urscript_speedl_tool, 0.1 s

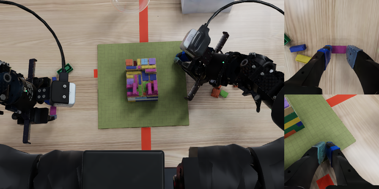R 66 836 334, -68 62 40, 51 0 86, 0. L -198 825 216, 31 95 -1, 0 -1 -100, 22. Camera 849, -1 96 29, 100 1 0

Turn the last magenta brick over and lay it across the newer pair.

speedl(in_tool([0.000, 0.000, 0.000, 0.00, 0.00, 0.00]), a=5) # right
rq_move(255) # right
speedl(in_tool([-0.073, 0.042, -0.007, -0.05, -1.01, 0.00]), a=5) # left
rq_move(222) # left
